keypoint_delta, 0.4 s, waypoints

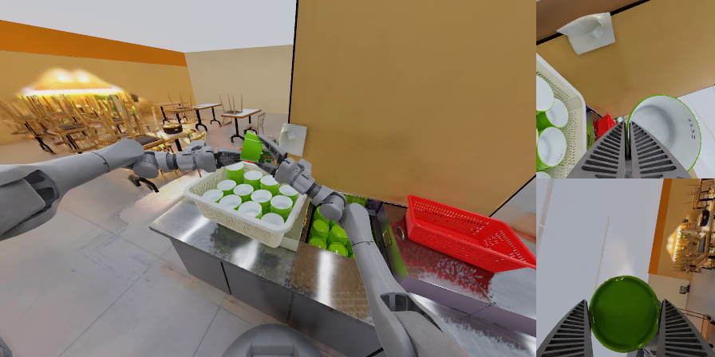R -40 220 545, -78 -40 48, -28 91 30, 106. L -94 254 564, 96 3 27, 12 -94 -31, 5. Base. Camera 729, 0 54 84, 100 0 0

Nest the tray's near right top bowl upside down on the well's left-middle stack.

R500501501497506501501497498 L500499499503478492497525508 B500500500
